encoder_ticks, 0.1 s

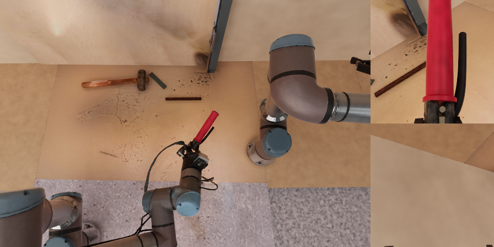R joints -33 -104 99 -44 -45 -138, 144 -850 406, 85 0 -53, 2 100 3, 88. L joints -18 -77 116 -145 -43 140, 141 -148 187, 64 -40 -66, -73 -59 -35, 31. Camera -16 -32 1103, 28 -13 -95, -43 -90 0
1676,861,3175,1547,1540,482,88,1842,1173,3362,400,1556,3639,31

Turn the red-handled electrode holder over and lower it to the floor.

1676,861,3175,1547,1540,482,88,1795,1116,3441,321,1688,3837,0
